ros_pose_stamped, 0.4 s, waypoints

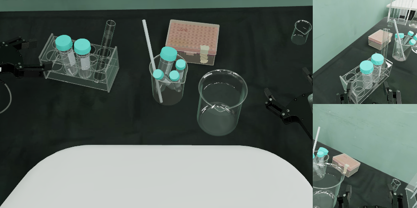R 505 -233 148, 93 35 -9, 36 -87 33, 71. L 603 251 113, 52 -77 -37, -81 -58 6, 65. Camera -16 1 839, 57 1 -82, 1 -100 0
right_pose: {position: {x: 0.5046, y: -0.2332, z: 0.1477}, orientation: {x: -0.694, y: -0.253, z: -0.674, w: 0.008}}
right_gripper: {position: 0.0710}
left_pose: {position: {x: 0.6026, y: 0.2507, z: 0.1133}, orientation: {x: 0.743, y: -0.364, z: 0.489, w: 0.277}}
left_gripper: {position: 0.0651}

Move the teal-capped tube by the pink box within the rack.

right_pose: {position: {x: 0.5047, y: -0.2330, z: 0.1478}, orientation: {x: -0.694, y: -0.253, z: -0.674, w: 0.008}}
left_pose: {position: {x: 0.6001, y: 0.2529, z: 0.1137}, orientation: {x: 0.745, y: -0.363, z: 0.486, w: 0.277}}
left_gripper: {position: 0.0710}
